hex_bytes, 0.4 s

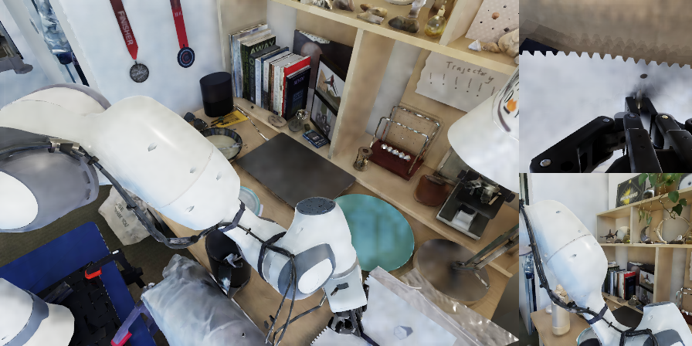R 217 702 188, 34 88 -34, 68 2 74, 10. Camera 744, 0 72 69, 100 0 0

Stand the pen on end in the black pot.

6F37FD616800800800FFF
